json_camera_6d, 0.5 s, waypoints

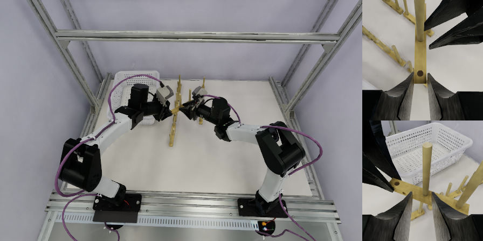R 8 -63 917, -83 -43 34, 55 -69 46, 26. L -52 -40 915, 75 -14 65, 55 68 -48, 18. Camera 928, -1 -56 -83
{"right": {"position": [0.008, -0.063, 0.917], "rotation": [-0.039, -0.576, -0.817, 0.550, -0.695, 0.464], "gripper": 0.026}, "left": {"position": [-0.052, -0.040, 0.915], "rotation": [0.374, -0.719, -0.585, 0.551, 0.680, -0.484], "gripper": 0.018}}

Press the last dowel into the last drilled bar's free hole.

{"right": {"position": [0.137, -0.016, 0.895], "rotation": [-0.027, -0.819, -0.573, 0.753, -0.394, 0.528], "gripper": 0.026}, "left": {"position": [-0.053, -0.039, 0.915], "rotation": [0.377, -0.723, -0.578, 0.550, 0.677, -0.488], "gripper": 0.000}}
